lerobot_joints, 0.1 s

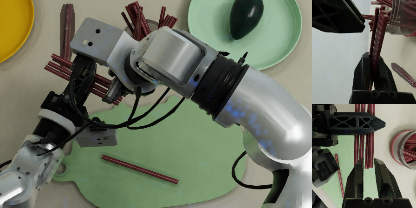R joints -95 -25 70 28 76 72 21, 328 46 127, 17 38 -91, 90 -44 -1, 14. L joints -35 57 -68 -14 25 26 22, 363 90 104, 89 -45 -2, -1 1 -100, 5. Camera 26 -20 833, 36 2 -93, 0 -100 -2
{"right_j1.pos": -94.9, "right_j2.pos": -24.5, "right_j3.pos": 70.1, "right_j4.pos": 27.7, "right_j5.pos": 75.6, "right_j6.pos": 72.1, "right_j7.pos": 20.7, "right_grip.pos": 18, "left_j1.pos": -35.3, "left_j2.pos": 56.7, "left_j3.pos": -67.6, "left_j4.pos": -13.5, "left_j5.pos": 25.0, "left_j6.pos": 25.6, "left_j7.pos": 21.5, "left_grip.pos": 6}

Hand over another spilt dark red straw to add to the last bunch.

{"right_j1.pos": -95.7, "right_j2.pos": -24.6, "right_j3.pos": 70.2, "right_j4.pos": 28.1, "right_j5.pos": 75.1, "right_j6.pos": 71.9, "right_j7.pos": 20.7, "right_grip.pos": 16, "left_j1.pos": -35.3, "left_j2.pos": 56.7, "left_j3.pos": -67.6, "left_j4.pos": -13.5, "left_j5.pos": 25.0, "left_j6.pos": 25.6, "left_j7.pos": 21.5, "left_grip.pos": 0}
